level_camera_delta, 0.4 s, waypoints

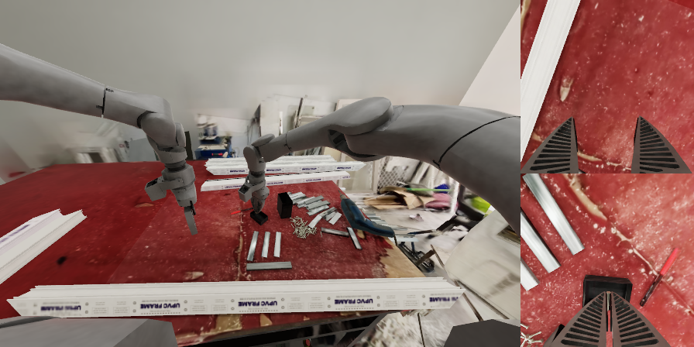R -16 529 551, 0 99 12, -77 -8 64, 4. L -262 443 402, 0 100 0, -41 0 91, 91. Base. Camera 595, 0 49 87, 100 0 0

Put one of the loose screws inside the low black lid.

R500505500500502500496 L500500500500500500501 B500500500
